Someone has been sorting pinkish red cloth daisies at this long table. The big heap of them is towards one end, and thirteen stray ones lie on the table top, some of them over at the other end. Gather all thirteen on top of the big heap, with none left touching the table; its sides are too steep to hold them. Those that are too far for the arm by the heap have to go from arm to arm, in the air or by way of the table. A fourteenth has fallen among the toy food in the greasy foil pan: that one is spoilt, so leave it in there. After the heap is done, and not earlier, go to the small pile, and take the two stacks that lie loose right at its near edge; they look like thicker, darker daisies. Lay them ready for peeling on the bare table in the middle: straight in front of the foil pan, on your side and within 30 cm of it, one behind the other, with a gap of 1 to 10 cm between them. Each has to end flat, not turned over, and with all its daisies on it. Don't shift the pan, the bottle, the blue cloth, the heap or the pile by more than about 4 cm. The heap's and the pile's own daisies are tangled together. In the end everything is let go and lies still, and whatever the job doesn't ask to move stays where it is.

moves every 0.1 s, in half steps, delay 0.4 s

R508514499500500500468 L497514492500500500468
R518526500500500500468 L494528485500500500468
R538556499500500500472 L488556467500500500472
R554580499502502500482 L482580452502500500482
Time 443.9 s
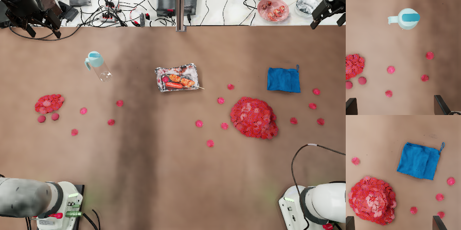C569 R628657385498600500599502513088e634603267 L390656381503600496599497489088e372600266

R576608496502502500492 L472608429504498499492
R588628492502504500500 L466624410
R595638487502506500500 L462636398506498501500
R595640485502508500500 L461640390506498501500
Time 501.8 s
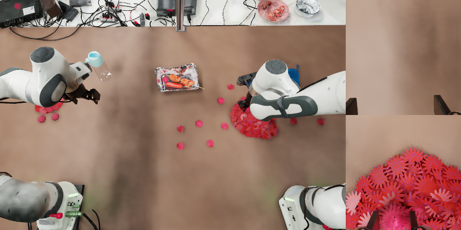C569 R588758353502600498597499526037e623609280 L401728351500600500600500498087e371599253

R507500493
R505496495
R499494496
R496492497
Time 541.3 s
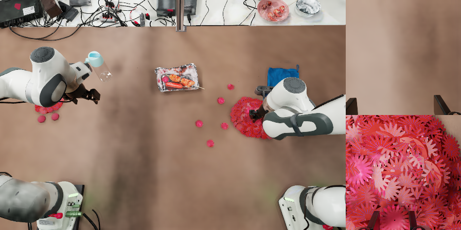C569 R598758337500600500599500489036e627603268 L401728351500600500600500498087e371599253

R504498497
R504498497
R504498497
R504498497
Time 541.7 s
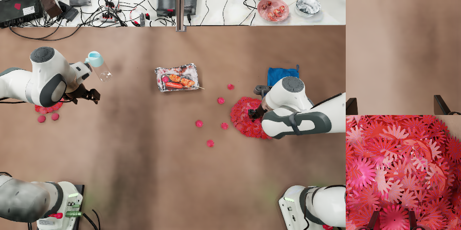C569 R598758338500600500599500489036e626604269 L401728351500600500600500498087e371599253

R504498497
R504498497
R504498497
R504496497500500500518
R504496497500500500518
R498482498500500500518
R490470497500500500511
R455460498500498500500
R425456496498496500500
R381468498498490500522
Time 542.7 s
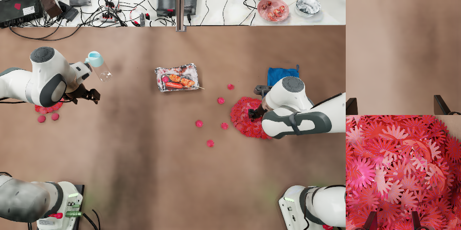C569 R598758338500600500599500488047e626604269 L401728351500600500600500498087e371599253

R348484498498482500522
R330504498496476501519
R327522501494472499509
R327538505494470499500
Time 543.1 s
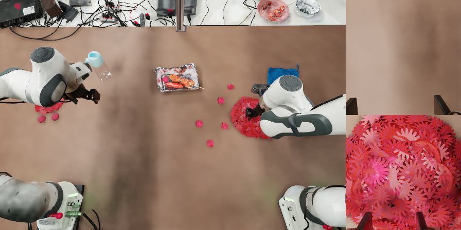C569 R592754338500600501600500491055e625603266 L401728351500600500600500498087e371599253

R326546511492470499500
R330554512492472499500
R334560512492474497500
R356566511494480497500
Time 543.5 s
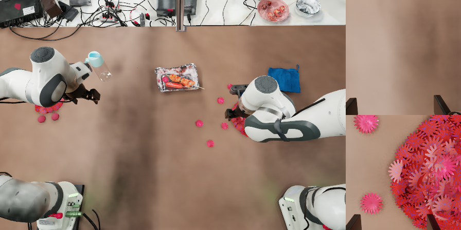C569 R566752337500600503600500506076e620605270 L401728351500600500600500498087e371599253

R374572511494486497500
R409574510496494497500
R435574513496498497500
R461566513
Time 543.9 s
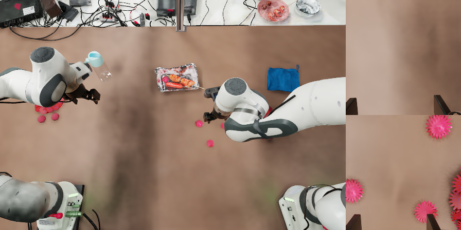C569 R545756338499600502598501519076e613611280 L401728351500600500600500498087e371599253

R475556511
R485544510
R487534508
R489526506
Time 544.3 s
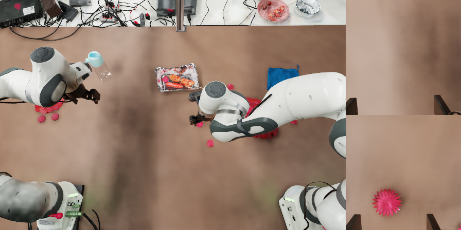C569 R532764338498600500597502523076e606619289 L401728351500600500600500498087e371599253

R491520505
R491518505
R493518505
R492516503
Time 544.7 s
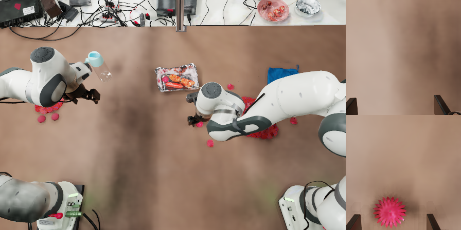C569 R531768338499600499597501523076e603622292 L401728351500600500600500498087e371599253

R494514501
R496508501
hold
hold
